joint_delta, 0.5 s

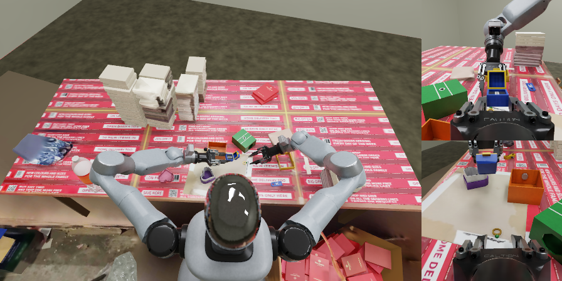R joints -144 -45 76 67 73 25 -63, 509 -153 28, -7 81 -59, 100 9 1, 45. L joints 141 43 -77 -97 -81 -24 27, 472 -22 109, 16 -95 -28, -99 -16 0, 36. Camera -154 36 1192, 56 3 -83, 3 -100 -2

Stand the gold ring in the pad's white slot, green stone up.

R484482501504499501522495 L500500500500500500500464
